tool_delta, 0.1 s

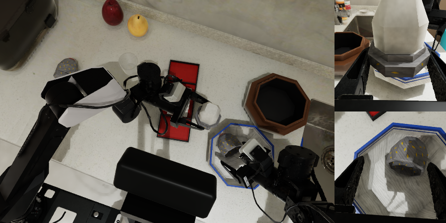R 193 664 68, -46 71 53, 77 3 64, 77. L 108 612 164, 91 -7 -41, -42 -2 -91, 64. Camera 781, 1 96 28, 100 -1 0

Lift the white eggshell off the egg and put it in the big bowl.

R565492488488510506493 L500500500500500500486
